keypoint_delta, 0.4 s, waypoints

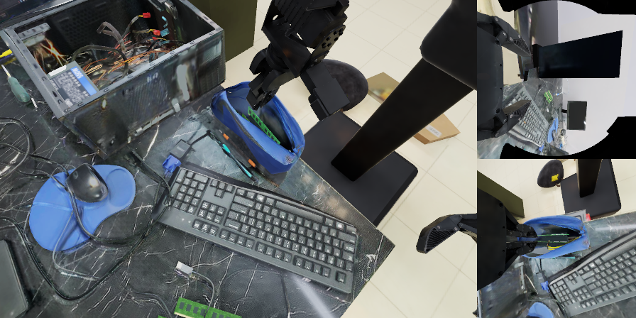R 47 420 346, -16 97 20, -83 -2 -56, 11. L 333 426 -21, -81 28 -52, -54 -3 84, 108. Camera 565, 2 90 44, 100 -2 0

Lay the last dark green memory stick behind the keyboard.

R485573513497500498504500504
